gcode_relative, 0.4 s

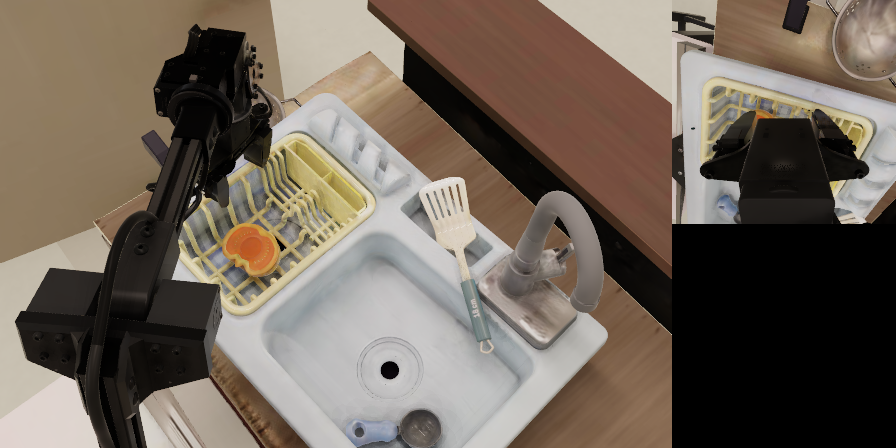R 266 251 115, -9 -3 -100, 96 27 -10, 55. Camera 76 -118 746, 31 36 -88, 76 -65 0

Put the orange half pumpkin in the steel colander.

G91 G1 X-14.6 Y-30.8 Z-2.0 A0.3 B-0.3 C-0.1 S56.0
